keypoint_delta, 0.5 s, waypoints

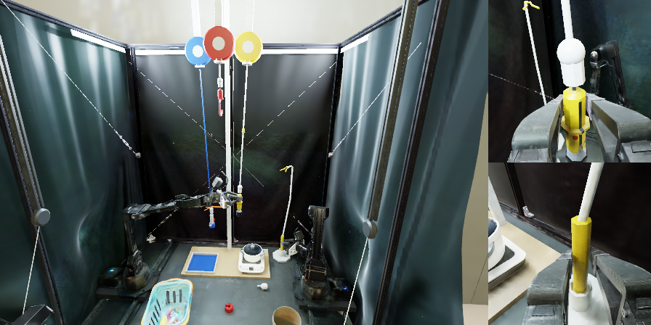R 256 911 1297, -66 7 74, 75 2 66, 18. L -19 512 1108, 94 2 34, 34 0 -94, 20. Camera 1026, 0 28 96, 100 -1 0

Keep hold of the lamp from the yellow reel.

R500502500513500512487500488 L500500500493500519507500481
